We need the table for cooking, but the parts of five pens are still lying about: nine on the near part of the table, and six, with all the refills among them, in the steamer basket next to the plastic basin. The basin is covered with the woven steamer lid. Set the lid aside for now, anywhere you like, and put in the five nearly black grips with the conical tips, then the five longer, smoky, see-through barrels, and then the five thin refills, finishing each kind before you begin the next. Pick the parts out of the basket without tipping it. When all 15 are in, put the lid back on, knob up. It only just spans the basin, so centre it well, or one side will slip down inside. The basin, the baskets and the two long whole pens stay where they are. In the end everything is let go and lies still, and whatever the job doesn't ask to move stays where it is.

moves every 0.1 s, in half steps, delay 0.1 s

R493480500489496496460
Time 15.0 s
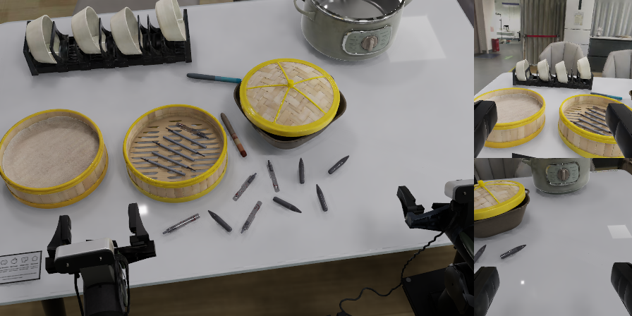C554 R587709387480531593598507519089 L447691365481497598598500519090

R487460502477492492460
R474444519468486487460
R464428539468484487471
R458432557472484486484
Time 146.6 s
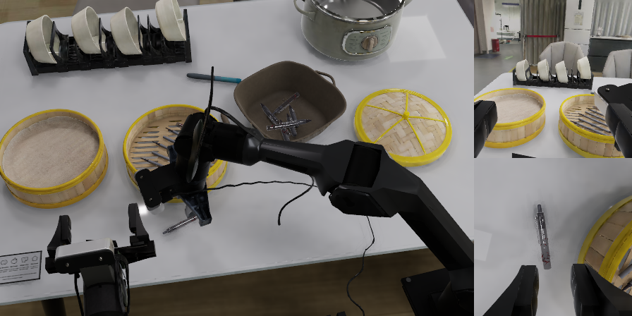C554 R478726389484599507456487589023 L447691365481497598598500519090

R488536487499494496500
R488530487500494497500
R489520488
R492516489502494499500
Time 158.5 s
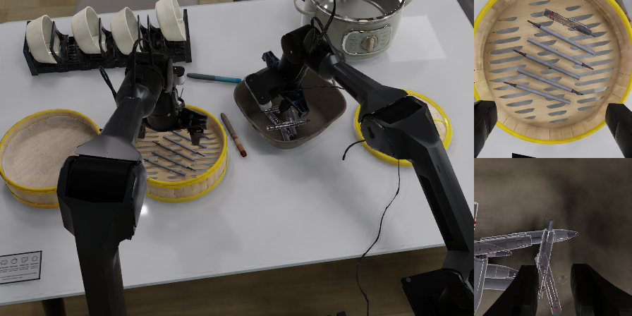C554 R526733462487597522450474582023 L469711418502598521599501486090

hold
R500484500501506502500 L502488506502496499500
R503466500500510503500 L504474512503490498500
R512446499499526506500 L513468530506476495500
R521432494498538507500 L520472547510462493500
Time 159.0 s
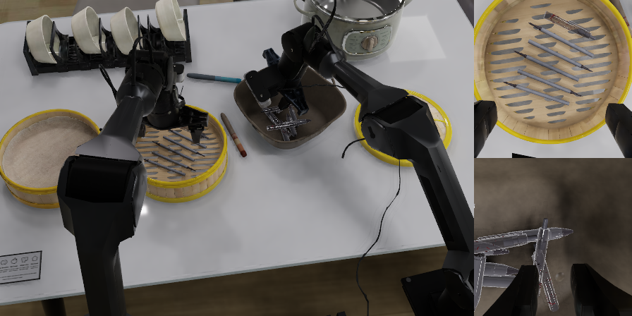C554 R526731463486596524453473584023 L469709419502597522599501489090

R541432492497546510500 L527488560508454491500
R558438491497548510500 L529504566507452490500
R576458491496550508500 L527518565506452491460
R582476493496550508500 L525524564506450491460
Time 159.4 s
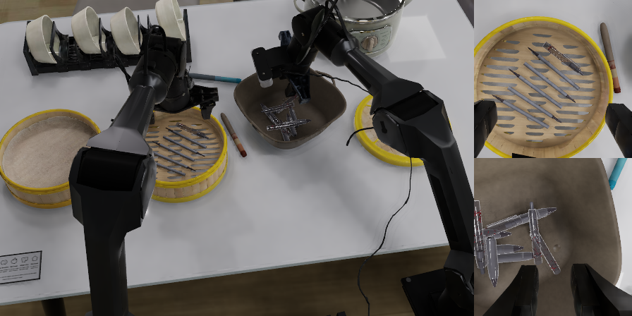C554 R531719461486595526477471593023 L474707429500596528599496513083

R582494493497550510500 L521534554504450492460
R581504494498550511500 L517542550501450492465
R578510494498550511500 L512546539500450493478
R576512495500548510500 L507546530500450493492
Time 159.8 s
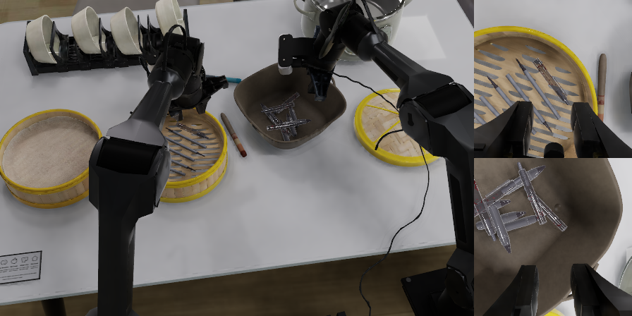C554 R544715459489595529506472596023 L478715437496596527591492540026

R576516495500548510500 L503542520501450494500
R575518493500548513500 L499538516501450494500
R575518496500548513500 L498530514504450495500
R575520496500548513500 L498524514505450496500
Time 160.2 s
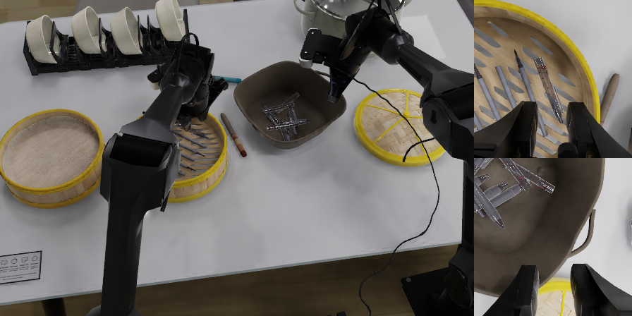C554 R556715457491594532533472590023 L479725439491597522576492565022

R574520495501548514500 L497514512508450497500
R572520493501548514500 L496508511508450497500
R572522496501548514500 L494498509507466500500
R572522496499548516500 L494492509506482501500
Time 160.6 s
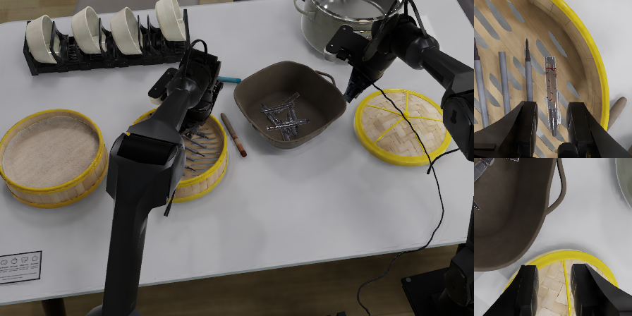C554 R568715455493593536559475577023 L479730439487597520555490583022

R574524495500546517500 L495488506504496502500
R574526495500546517500 L495486506
R571530494500546517500 L495486506
R566532495500546517500 L495486506
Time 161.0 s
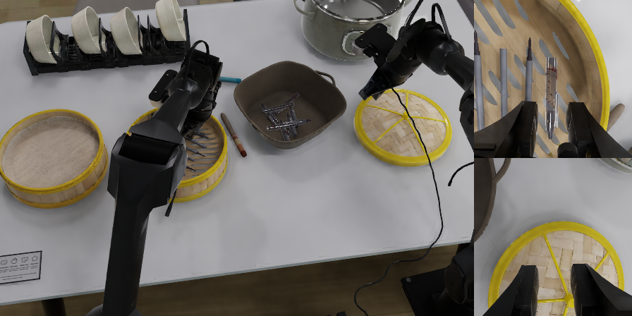C554 R580715454495592539579480558023 L479730440487597521551489585022

R546530498500532513500 L494488502
R539532498500530513500 L494492499
R534534499500528513500 L497494500
R533536500500528513500 L497496500
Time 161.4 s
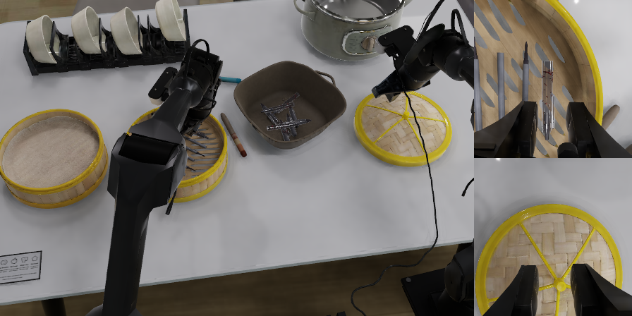C554 R588717453497591541590485540023 L479729441486597522551488585022

R528538501500528513500 L498496501
R521538502501526512500
R517538502501524512500
R514536502500522510500
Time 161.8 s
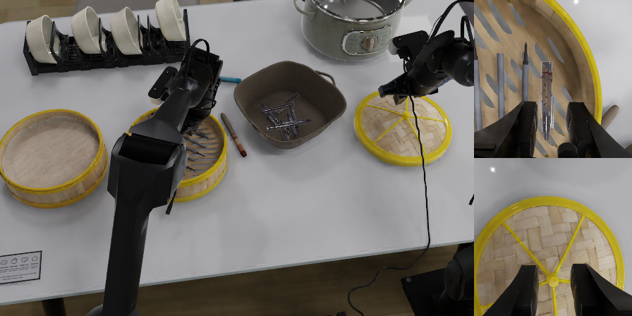C554 R592720452497590543596491526023 L479729441486596522551488585022

R510530503500516507500
R507532502499520508500
R505534504500526513500
R506536505500528513500
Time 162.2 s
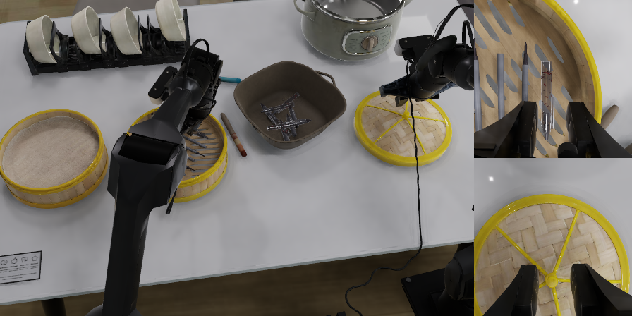C554 R593721452498590544599495515023 L479729441486596522551488585022

R505534504499520508500
R505530504498510504500
R505530504
R505528504
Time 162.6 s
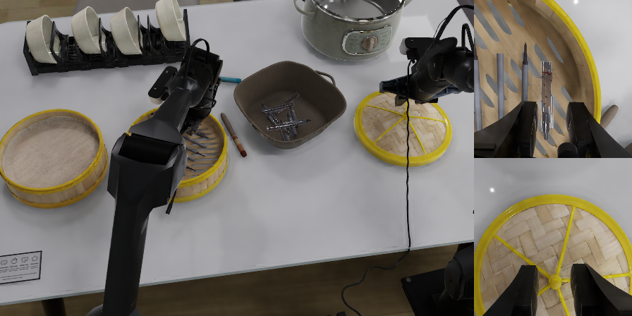C554 R593722452498589545600501503023 L479728441486596522551488585022

R504528502
R504528502
R504526502
R503520500
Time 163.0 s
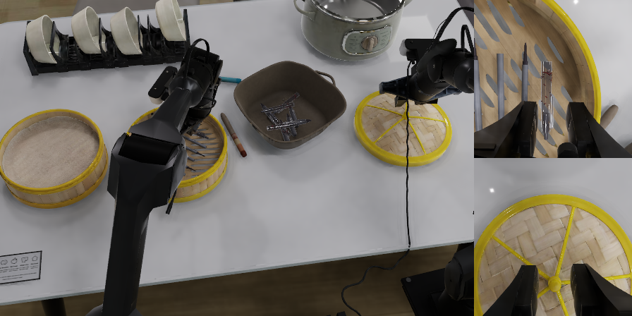C554 R593724452498589545600501503023 L479728441486596523551488585022

R503510500
hold
hold
hold
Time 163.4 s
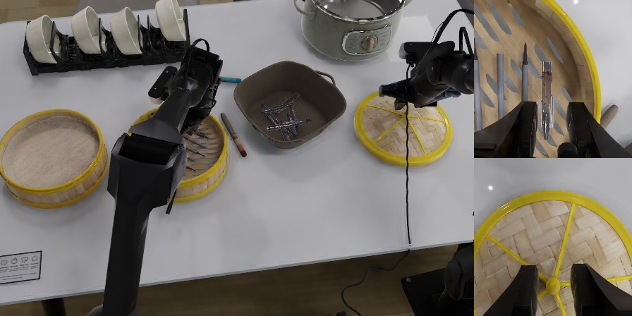C554 R594726452498590544600500503023 L479728441486596523551488585022

hold
L503508500500500500492
L504518502498500501492
L502522503
L501526502
L498524501
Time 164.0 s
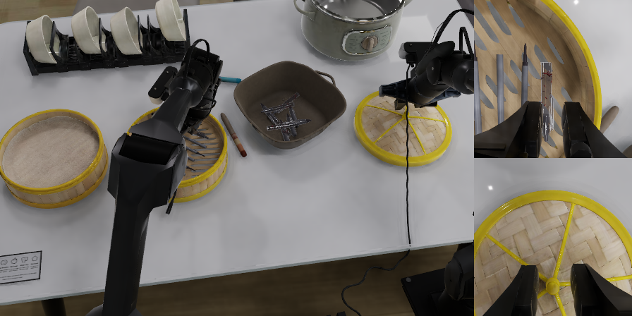C554 R594726452498590544600500503023 L479729441486596522551488585014

L495522504496500501500
L494520505
L492518506
L491516504
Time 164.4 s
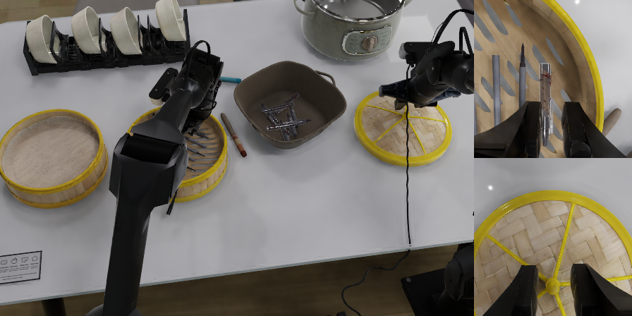C554 R594726452498590544600500504023 L479731441485597522552489585014

L488514504
L491514502
L496516501
L497518500
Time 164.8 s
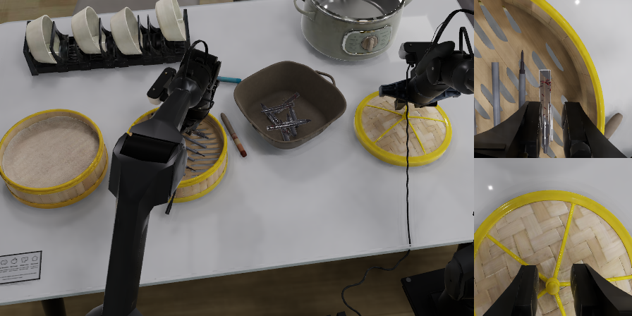C554 R594726452498590544600500504023 L478731442485596522552489585014

L497520500
L499518498
L497516500
L497514500
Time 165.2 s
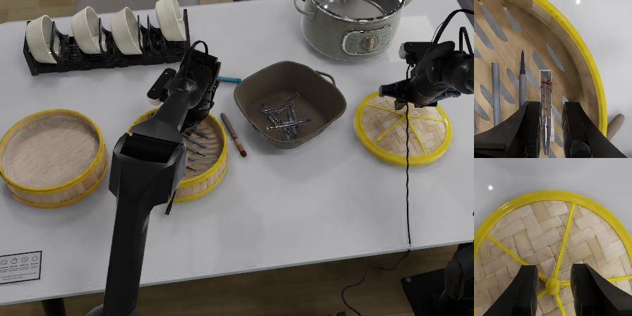C554 R594726452498590544600500504023 L478732442485597521552490585014

L497516500
L497514500
L499512498
L500508500
L502504499
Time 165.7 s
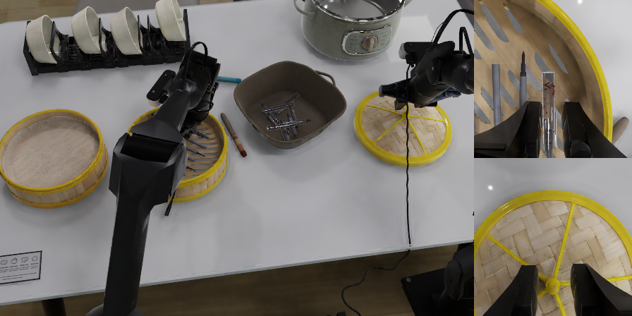C554 R594726452498590544600500504023 L477733442485597520552490585014

L502504499
hold
hold
L500500500498500501486
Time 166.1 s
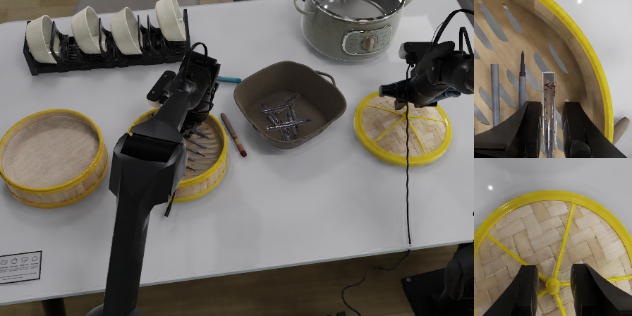C554 R594726452498590544600500504023 L477733442485597520552490585014

L500502500498500501486
L500500500498500501494
L500500500500500500494
L500500500498500501494
